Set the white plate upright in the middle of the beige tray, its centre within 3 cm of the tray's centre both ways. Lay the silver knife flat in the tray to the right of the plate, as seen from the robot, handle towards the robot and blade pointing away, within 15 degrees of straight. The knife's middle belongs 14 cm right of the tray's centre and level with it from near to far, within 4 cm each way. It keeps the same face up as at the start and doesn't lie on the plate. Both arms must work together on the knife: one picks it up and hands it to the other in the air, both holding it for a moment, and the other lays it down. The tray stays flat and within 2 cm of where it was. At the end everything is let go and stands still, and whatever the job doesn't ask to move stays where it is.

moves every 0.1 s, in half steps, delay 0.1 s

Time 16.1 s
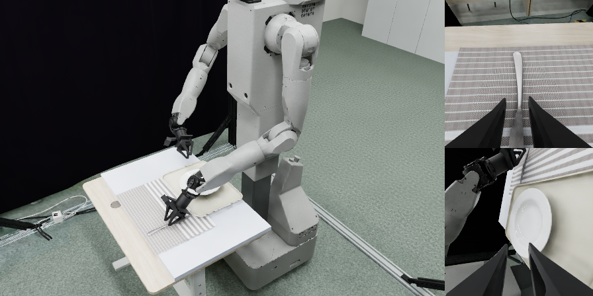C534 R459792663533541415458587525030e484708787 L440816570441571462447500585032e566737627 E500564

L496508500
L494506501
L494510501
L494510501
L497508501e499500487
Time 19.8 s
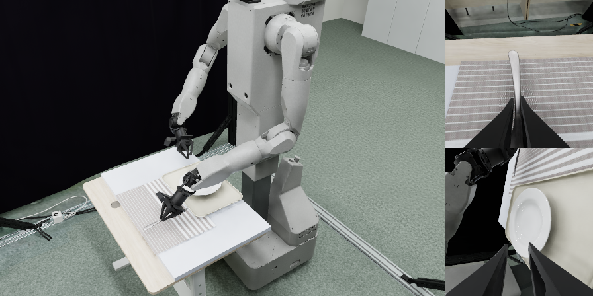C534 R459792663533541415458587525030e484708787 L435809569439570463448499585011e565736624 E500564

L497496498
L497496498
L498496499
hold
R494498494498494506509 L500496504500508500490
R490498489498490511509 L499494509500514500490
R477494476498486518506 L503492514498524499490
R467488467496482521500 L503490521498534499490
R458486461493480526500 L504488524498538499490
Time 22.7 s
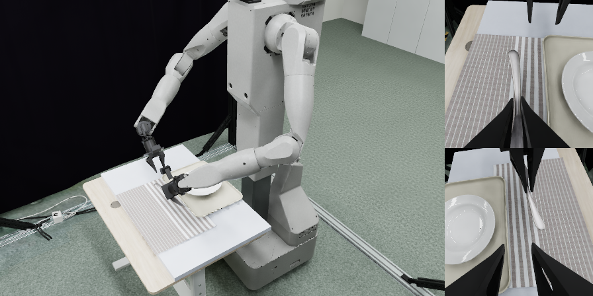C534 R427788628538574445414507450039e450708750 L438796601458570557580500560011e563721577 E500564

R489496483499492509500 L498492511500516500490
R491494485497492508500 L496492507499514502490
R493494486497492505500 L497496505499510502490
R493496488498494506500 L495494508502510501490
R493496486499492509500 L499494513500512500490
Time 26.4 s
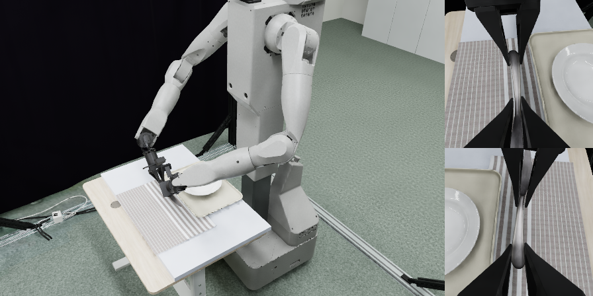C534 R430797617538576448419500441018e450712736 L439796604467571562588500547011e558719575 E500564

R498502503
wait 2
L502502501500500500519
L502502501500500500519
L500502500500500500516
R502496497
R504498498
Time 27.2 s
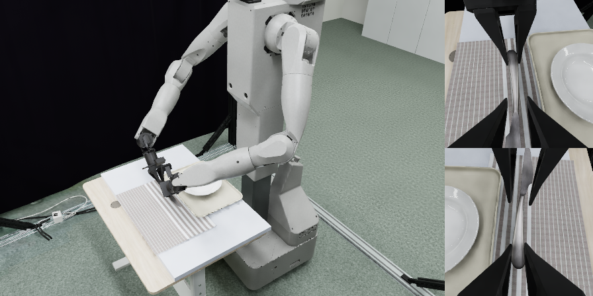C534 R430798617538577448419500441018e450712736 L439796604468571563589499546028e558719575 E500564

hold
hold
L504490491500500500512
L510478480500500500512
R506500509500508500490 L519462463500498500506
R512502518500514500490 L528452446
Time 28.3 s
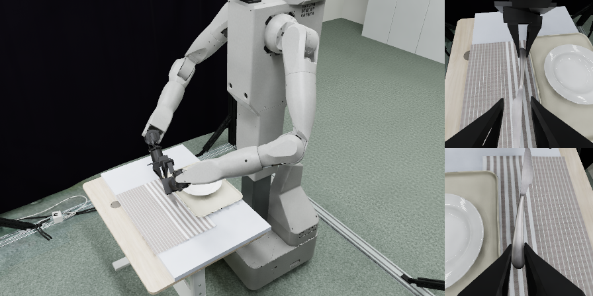C534 R434798623526577441410498457018e457713749 L444779592466569564589501546039e567714566 E500564

R538514558502534501490 L527458451
R550512566501536498490 L524466459
R553518573502536497490 L517474470
R550518566501532498490 L510490485
R537512546501520498490 L504498498
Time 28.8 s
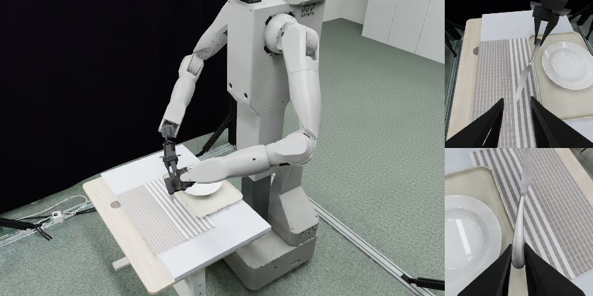C534 R443800636506577437401497486018e468714765 L448773583466570562588501547039e572710561 E500564

R540510545501522498490 L502500504
R531506544500530500490 L502500504
R523500534500522500490
R542516549504522498490
R541512550501528498490e571504541
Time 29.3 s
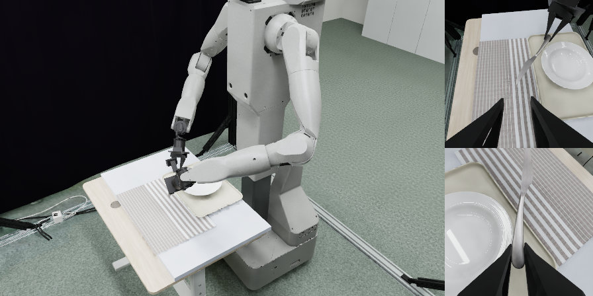C534 R448801644493578437400496506018e479715774 L448773583466570562588501547039e572710561 E500564

R533504538498522499490e560504532
R543514547501524498490e565502532
R546512547501530498490
R541506532499520497490
R548510536500522496490
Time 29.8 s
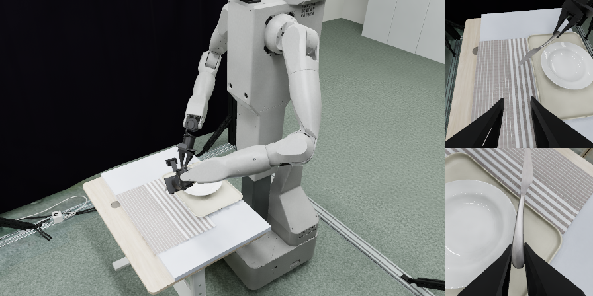C534 R456803656478578441405495529018e495715783 L448773583466570562588501547039e572710561 E500564

R537506546500532500490
R540504552499538502490
R563516557499536497490
R568516556499536494490
R559514552498536496490
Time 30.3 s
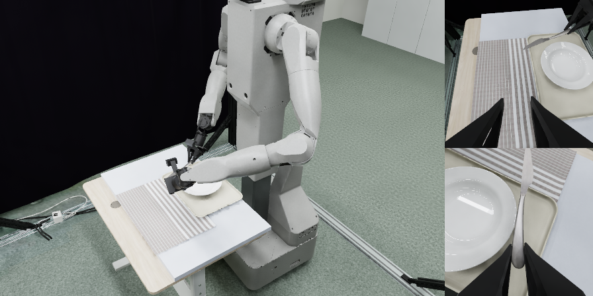C534 R464804669459577451419494558018e512714788 L448773583466570562588501547039e572710561 E500564

R546512551500534500490
R533508531500522500490
R524520515498512499490e545502493
R510528511498508499490
R507532512500508500490
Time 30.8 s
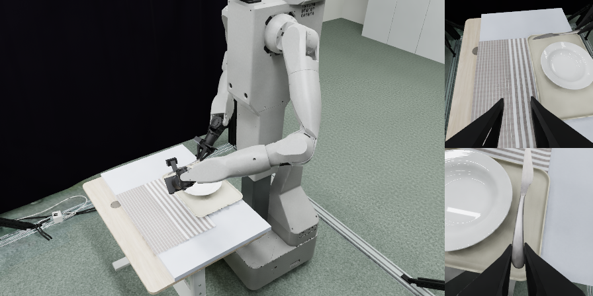C534 R469808676451576458429494571018e525713789 L448773583466570562588501547039e572710561 E500564

R511528509500506500490
R508522505500506500490
R505518503
R502516501
R500516500
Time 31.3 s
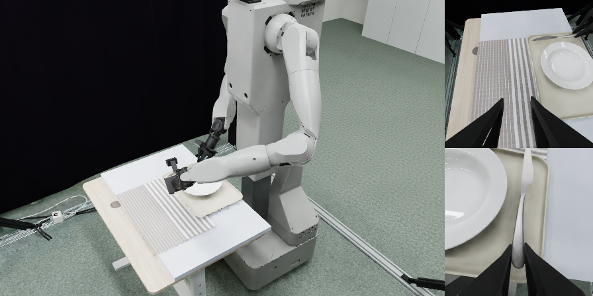C534 R470813678450577460432494573018e527715787 L448773583466570562588501547039e572710561 E500564

R500516500
R499516497
R499510494
R499502494
R498500496
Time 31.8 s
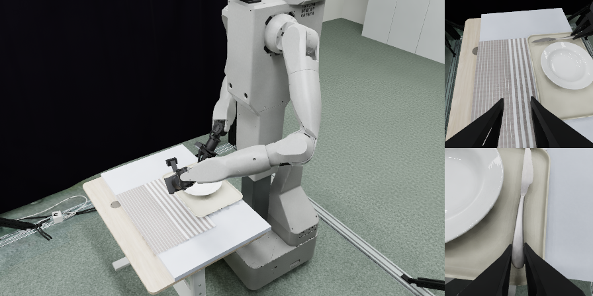C534 R470816678450577461432493573018e528715786 L448773583466570562588501547039e572710561 E500564

hold
R498498496
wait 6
R504504500
R510510499498500499490
R511510498
R512512500
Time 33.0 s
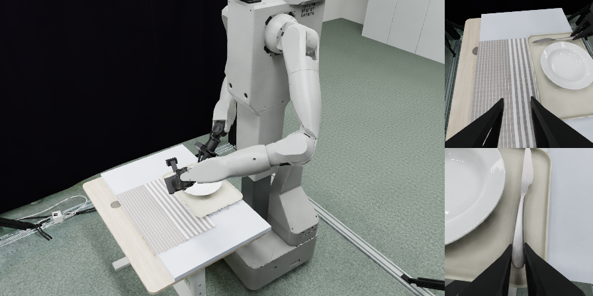C534 R472817678450577460432494573018e528716785 L448773583466570562588501547039e572710561 E500564

R509510501499498502490
R507508500
R506508502
R500506500
R500508500
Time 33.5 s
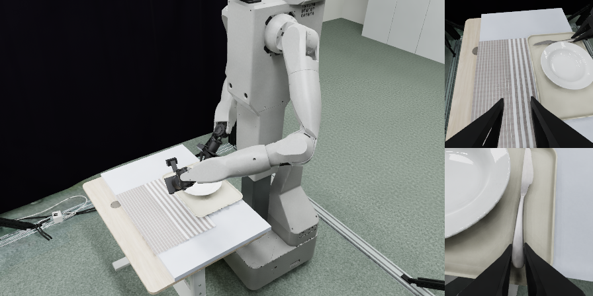C534 R473819677449576458431494573018e528716785 L448773583466570562588501547039e572710561 E500564

R499510502
R500500500
R500500500500500500490
hold
hold
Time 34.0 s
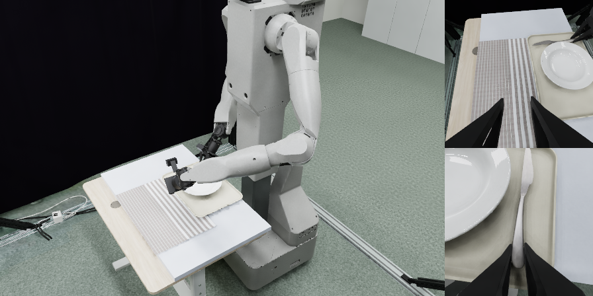C534 R472819677449575458431494573018e528716785 L448773583466570562588501547039e572710561 E500564

R502502501500500500516
R502502501500500500516
R502502501500500500514
hold
hold
hold
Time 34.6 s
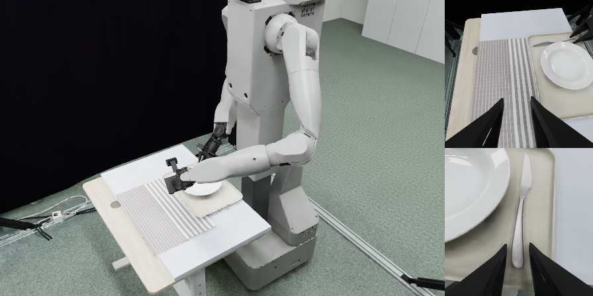C534 R472819677449575458432494573032e528716785 L448773583466570562588501547039e572710561 E500564

hold
R502484504
R505466508
R502436511
R506422523
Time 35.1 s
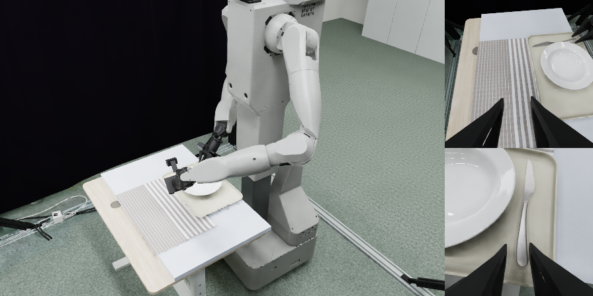C534 R474813676450575457431496572032e529714787 L448773583466570562588501547039e572710561 E500564

R503416525
R505420522
R506440516
R503458514
R499478509
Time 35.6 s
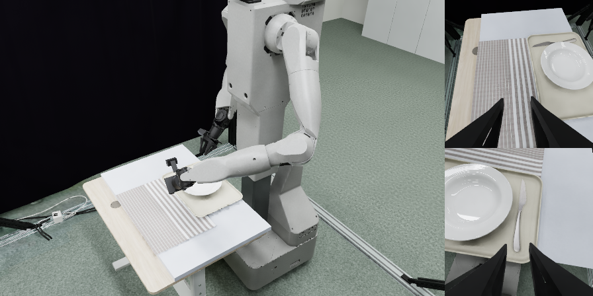C534 R475796679450575457431495572032e529707796 L448773583466570562588501547039e572710561 E500564

R497490508
R497496505
R495496504
R495496504
R495498504
R498498503
hold
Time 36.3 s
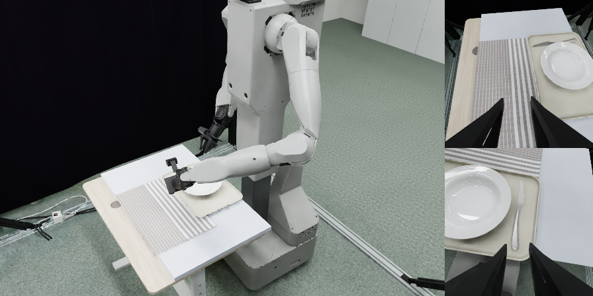C534 R475795680449575457431495572032e529706797 L448773583466570562588501547039e572710561 E500564

hold
hold
hold
hold
hold
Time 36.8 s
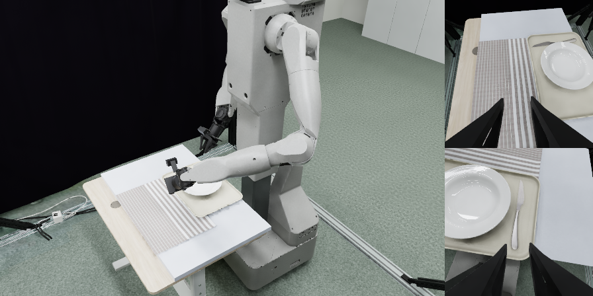C534 R475795680449575457431495572032e528706797 L448773583466570562588501547039e572710561 E500564

hold
hold
hold
hold
hold
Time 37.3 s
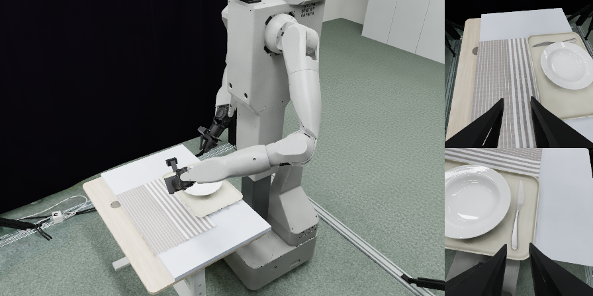C534 R475795680449575457431495572032e528706797 L448773583466570562588501547039e572710561 E500564

hold
hold
hold
hold
hold
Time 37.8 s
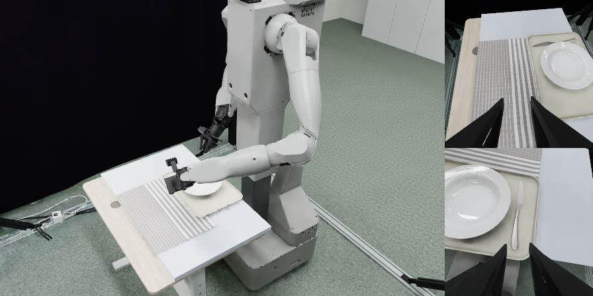C534 R475795680449575457431495572032e528706797 L448773583466570562588501547039e572710561 E500564

done
